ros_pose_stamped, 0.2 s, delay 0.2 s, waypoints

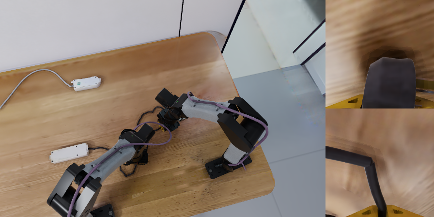R 256 -101 36, 0 40 -92, -98 -20 -8, 5. L 159 56 18, -9 6 -99, -41 -91 -2, 24. Camera 8 -5 942, 34 -13 -93, -36 -93 0
right_pose: {position: {x: 0.2557, y: -0.1010, z: 0.0356}, orientation: {x: -0.764, y: 0.612, z: 0.129, w: 0.158}}
right_gripper: {position: 0.0052}
left_pose: {position: {x: 0.1592, y: 0.0564, z: 0.0184}, orientation: {x: -0.977, y: 0.208, z: 0.051, w: 0.022}}
left_gripper: {position: 0.0241}

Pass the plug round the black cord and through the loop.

right_pose: {position: {x: 0.2554, y: -0.1008, z: 0.0359}, orientation: {x: -0.765, y: 0.612, z: 0.128, w: 0.152}}
right_gripper: {position: 0.0000}
left_pose: {position: {x: 0.1893, y: 0.0324, z: 0.0157}, orientation: {x: -0.994, y: 0.105, z: 0.010, w: 0.007}}
left_gripper: {position: 0.0000}
